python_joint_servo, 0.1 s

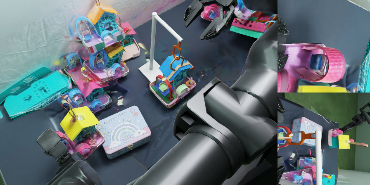R joints 47 -115 -8 -126 -61 -18 21, 304 -98 305, 6 86 -50, 99 -9 -4, 58. L joints -4 104 -55 -120 102 2 20, 304 456 142, 45 2 -89, 5 -100 0, 3. Camera -22 469 1084, 33 -33 -89, -70 -71 0
right.servo_j([0.812, -2.015, -0.131, -2.199, -1.066, -0.323, 0.371])
right.gripper.move(0.058)
left.servo_j([-0.075, 1.814, -0.955, -2.102, 1.780, 0.043, 0.349])
left.gripper.move(0.003)

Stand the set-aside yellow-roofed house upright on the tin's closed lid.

left.servo_j([-0.054, 1.803, -0.941, -2.164, 1.688, 0.056, 0.372])
left.gripper.move(0.000)
